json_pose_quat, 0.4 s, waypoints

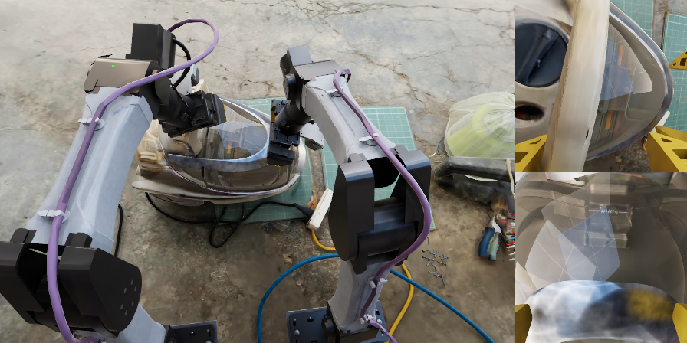R 420 -98 211, 7 29 -95, -98 19 -1, 92. L 430 54 305, 28 -34 -90, -2 -94 34, 57. Camera 104 -21 823, 36 -4 -93, -11 -99 0
{"right": {"position": [0.420, -0.098, 0.211], "rotation": [0.121, -0.628, 0.763, 0.091], "gripper": 0.092}, "left": {"position": [0.430, 0.054, 0.305], "rotation": [0.174, 0.975, 0.017, 0.139], "gripper": 0.057}}

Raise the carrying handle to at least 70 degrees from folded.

{"right": {"position": [0.417, -0.100, 0.204], "rotation": [0.116, -0.629, 0.763, 0.096], "gripper": 0.093}, "left": {"position": [0.425, 0.052, 0.325], "rotation": [0.186, 0.970, 0.012, 0.154], "gripper": 0.056}}
